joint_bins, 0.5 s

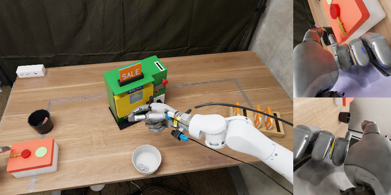R joints -40 -45 -34 -132 58 -43 -16, 464 70 242, -12 98 -18, -73 4 68, 30, tips -64 -140 230, -60 -179 231, -30 -142 132, -9 -145 129, 10 -152 121. L joints 64 58 -17 -62 -38 20 -45, 493 535 124, 28 -94 -18, 50 30 -81, 17, tips -53 159 213, -52 184 214, -24 157 120, -4 160 116, 15 165 107. Camera 35 94 876, 62 -11 -77, -18 -98 0

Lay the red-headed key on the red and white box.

128 128 128 128 128 128 128 87 128 128 128 128 128 128 128 128 128 128 128 128 128 128 128 115 130 136 146 133 121 119 53 128 128 128 128 128 128 128 128 128 128 128 128 128 128 128
